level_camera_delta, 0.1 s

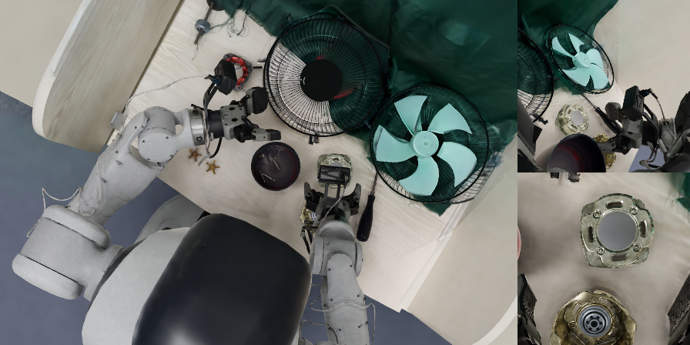R 175 1311 26, 7 78 63, 99 -1 -10, 119. L 35 1112 169, 98 7 17, 17 -71 -68, 120. Camera 1387, 0 100 4, 100 0 0

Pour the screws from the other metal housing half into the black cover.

R495502477495484499501 L502505500483503498501
